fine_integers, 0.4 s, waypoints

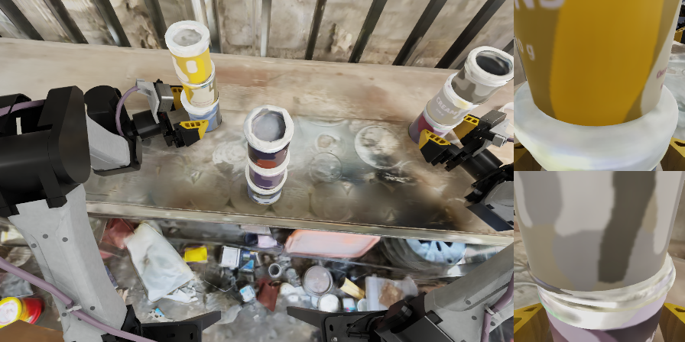R 396 -410 48, 87 49 -3, 49 -87 1, 72. L 460 120 47, 34 -94 -4, -94 -34 1, 73. Camera 70 16 571, 41 -4 -91, -5 -100 2
39572,-41012,4795,-19698,-5272,-19086,7191,46009,12038,4671,14982,-10389,14268,7328

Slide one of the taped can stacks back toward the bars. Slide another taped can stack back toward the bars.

45758,-42354,4178,-20279,-4231,-19136,6736,53334,12092,4242,15906,-9556,14909,6862
